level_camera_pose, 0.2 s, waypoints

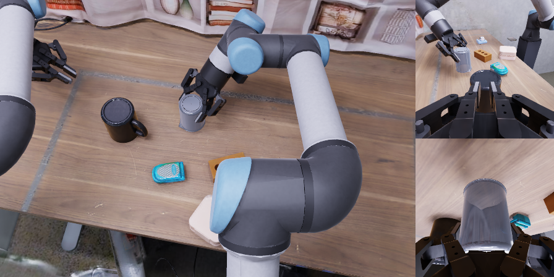R -46 953 563, -52 75 -42, 61 -1 -79, 65. L -365 858 611, 84 35 -41, -44 0 -90, 15. Camera 1045, 0 90 45, 100 0 0
R489738391448575458561499421065 L409714403584535459456500410015

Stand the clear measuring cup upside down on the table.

R489744391447574458561499421024 L409714403584534459456500410015
